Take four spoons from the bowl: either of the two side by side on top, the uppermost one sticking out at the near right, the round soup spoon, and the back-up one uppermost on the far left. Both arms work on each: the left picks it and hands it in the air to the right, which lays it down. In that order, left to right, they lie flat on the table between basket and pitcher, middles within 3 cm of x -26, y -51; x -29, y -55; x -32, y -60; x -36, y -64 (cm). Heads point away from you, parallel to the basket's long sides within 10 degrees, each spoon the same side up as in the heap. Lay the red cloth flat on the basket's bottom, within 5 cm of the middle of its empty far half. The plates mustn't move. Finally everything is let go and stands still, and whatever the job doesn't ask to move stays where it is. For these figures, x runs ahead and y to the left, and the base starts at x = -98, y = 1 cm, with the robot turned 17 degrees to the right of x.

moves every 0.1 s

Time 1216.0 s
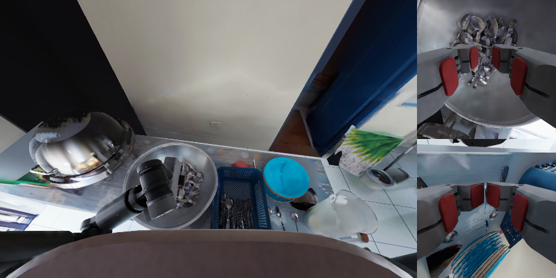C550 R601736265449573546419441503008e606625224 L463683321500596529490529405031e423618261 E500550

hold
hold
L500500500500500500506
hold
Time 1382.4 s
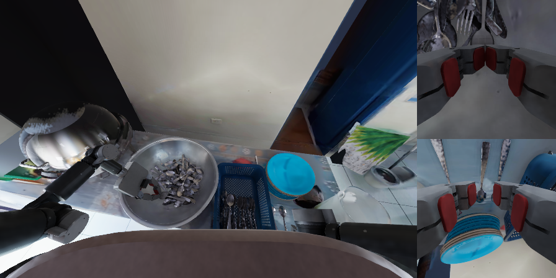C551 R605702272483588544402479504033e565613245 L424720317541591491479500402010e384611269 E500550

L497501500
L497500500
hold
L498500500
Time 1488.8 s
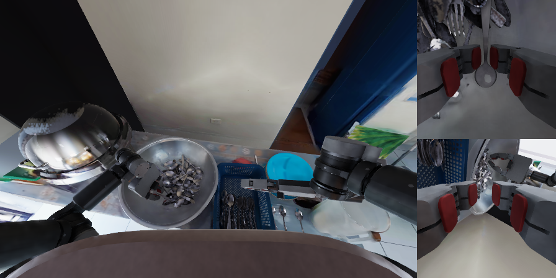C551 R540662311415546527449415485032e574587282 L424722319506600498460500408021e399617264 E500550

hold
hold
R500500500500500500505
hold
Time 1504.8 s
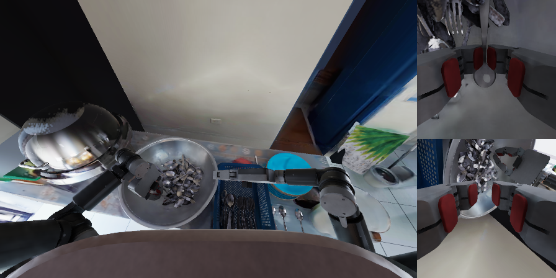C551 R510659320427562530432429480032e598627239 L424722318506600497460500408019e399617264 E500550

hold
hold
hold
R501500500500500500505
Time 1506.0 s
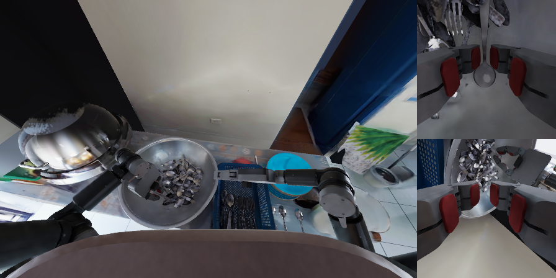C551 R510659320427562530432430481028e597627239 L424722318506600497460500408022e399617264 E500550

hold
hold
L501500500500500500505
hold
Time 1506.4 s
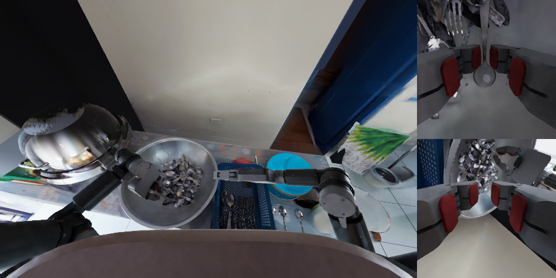C551 R510659320427562530432429481031e597627239 L424722318506600497460500408020e399617264 E500550

hold
hold
hold
R501500500500500500506
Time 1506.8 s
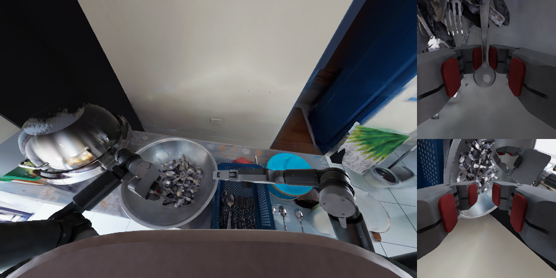C551 R510659320427562530432429481031e597627239 L424722318506600497460500408019e399617264 E500550

hold
hold
R500500500500500500506
hold
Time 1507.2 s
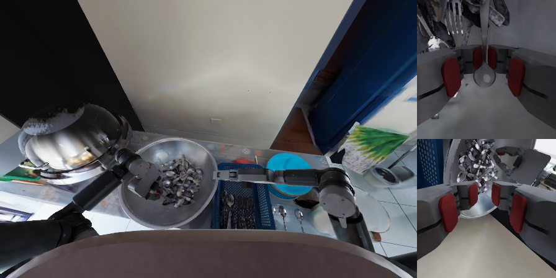C551 R510659320427562530432429481028e597627239 L424722318506600497460500408020e399617264 E500550

hold
R500500500500500500506
hold
hold
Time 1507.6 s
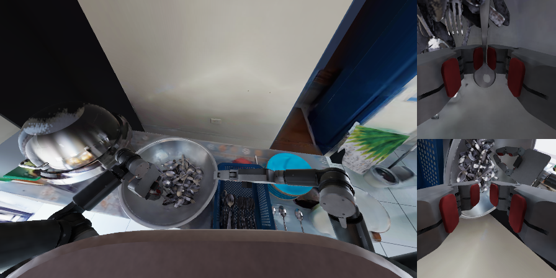C551 R510659320427562530432429481024e597627239 L424722318506600497460500408018e399617264 E500550

R501500500500500500506 L500500500500500500506
hold
hold
hold
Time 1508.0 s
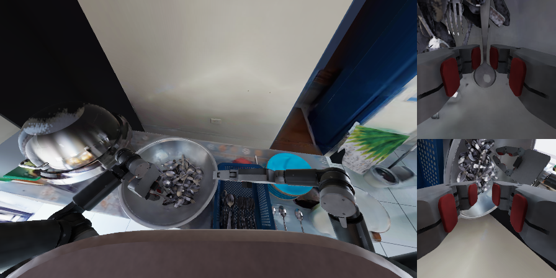C551 R510659320427562530432429481032e597627239 L424722319506600498460500408023e399617264 E500550

hold
R495498499 L501502500
R490496499500500500505 L501503499
R492496499500500500505 L501502499
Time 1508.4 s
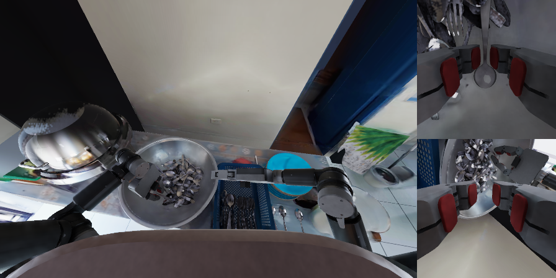C551 R508658319427562530432429481031e595627239 L424722319506600498460500408023e399617264 E500550

R494497499
R492497499500500500505 L501501501
R492496499
R493497499 L500501500500500500495
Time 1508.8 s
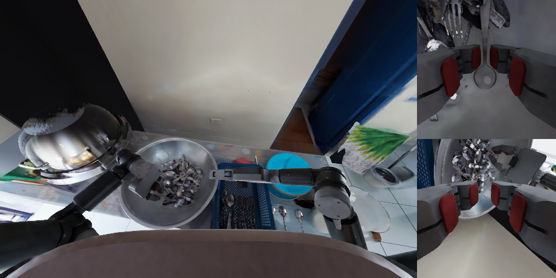C551 R505656319427562530432429480030e593627240 L424723318506600497460500408019e399617264 E500550

R493497499 L500501500500500500495
R494497499
R495497499
R495498499
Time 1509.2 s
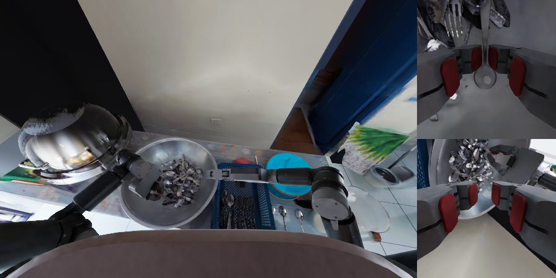C551 R502655319427562530432429480033e591627241 L424723318506600497460500408017e399617264 E500550

R495498499
R496498500
R496498500 L500501500
R497499499
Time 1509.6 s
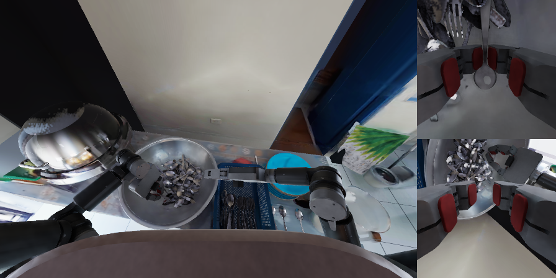C551 R501654319427562530432429480035e590627241 L424723318506600498460500408017e399617264 E500550

R497499499
R498499500
R498499500500501500506 L501501500500500500496
R498499500
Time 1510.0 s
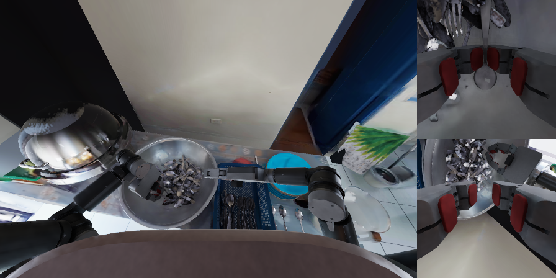C551 R500654319428562531432430481034e589626241 L424723318506600498461500408012e399617264 E500550

R498499499 L500501500500500500506
R498500499500500500507
R498500500
R498500499
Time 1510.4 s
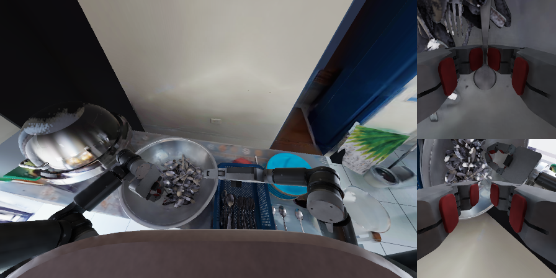C551 R499654319428562531432430481027e588626241 L424723319506600498461500408010e399617264 E500550

R498499499500500500505
R498499500
R498499500
R498499500500500500505
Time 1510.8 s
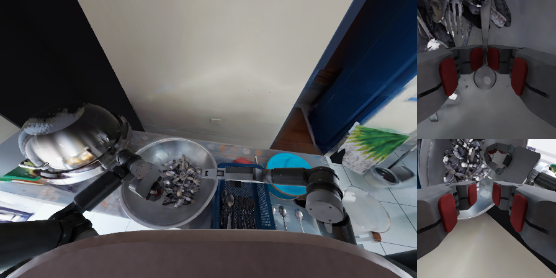C551 R498653318428562531432430481034e587626241 L424723319506600498461500408011e399617264 E500550

R498499499
hold
hold
R500501500500500500505 L500501500
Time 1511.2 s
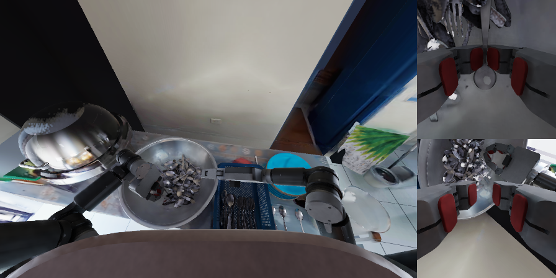C551 R497653318428562531432430480034e587626241 L424723319506600498461500408011e399617264 E500550

hold
hold
R500500500500500500505
hold
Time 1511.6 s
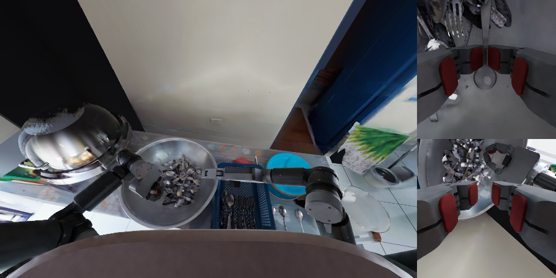C551 R497653318428562531432430480031e587626241 L424723319506600498461500408011e399617264 E500550

hold
R500500500500500500505
hold
hold
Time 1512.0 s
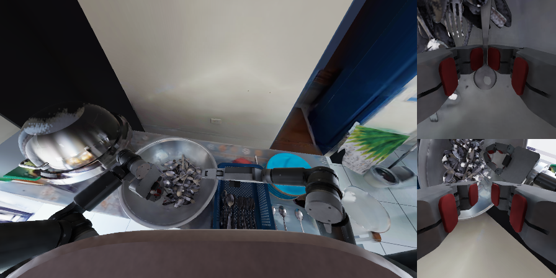C551 R497653318428562531432430480029e587626241 L424723319506600498461500408011e399617264 E500550

hold
hold
hold
R500500500500500500507
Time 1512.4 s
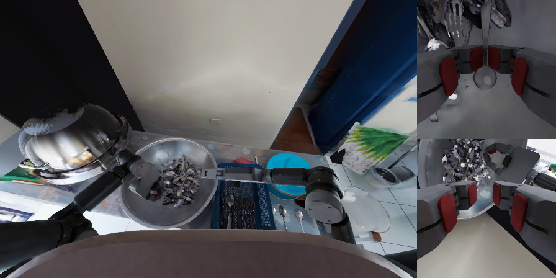C551 R497653318428562531432430480034e587626241 L424723319506600498461500408011e399617264 E500550

hold
hold
R500501500500500500506
hold
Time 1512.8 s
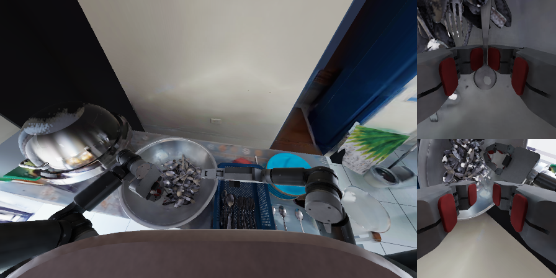C551 R497653318428562531432430480035e587626241 L424723319506600498461500408011e399617264 E500550

hold
hold
hold
hold
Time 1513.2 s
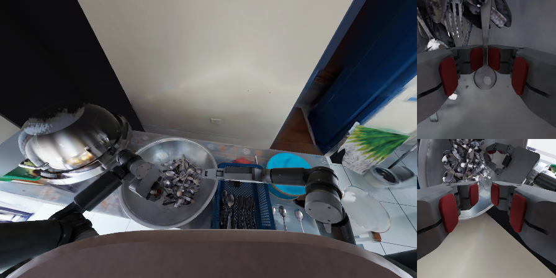C551 R497653318428562531432430480031e587626241 L424723319506600498461500408011e399617264 E500550

hold
hold
hold
hold
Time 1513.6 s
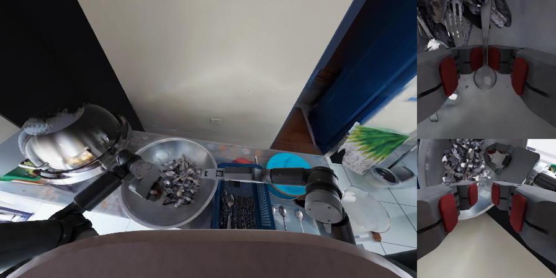C551 R497653318428562531432430480033e587626241 L424723319506600498461500408011e399617264 E500550

hold
hold
hold
R501500500500500500506
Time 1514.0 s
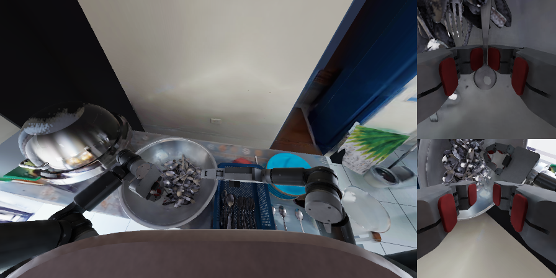C551 R497653318428562531432430480033e587626241 L424723319506600498461500408011e399617264 E500550

hold
hold
R500500500500500500505
hold
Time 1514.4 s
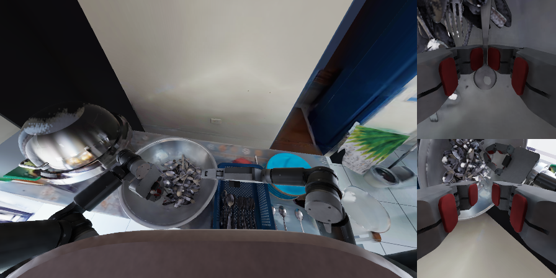C551 R497653318427562531432430480029e587626241 L424723319506600498461500408011e399617264 E500550

hold
R500500500500500500507
hold
hold
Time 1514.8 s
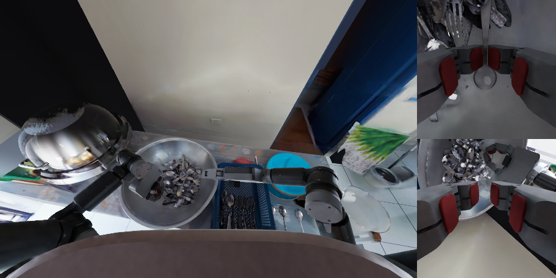C551 R497653318427562531432430480031e587626241 L424723319506600498461500408011e399617264 E500550

R500500500500500500506
hold
hold
R500500500500500500505
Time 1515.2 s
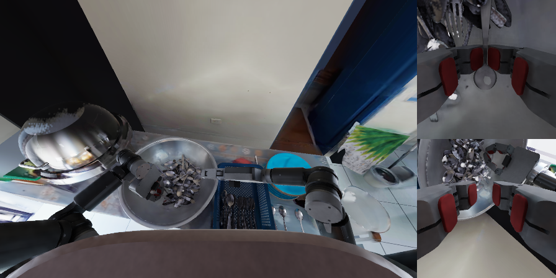C551 R497653318427562531432430480034e587626241 L424723319506600498461500408011e399617264 E500550

hold
hold
hold
hold
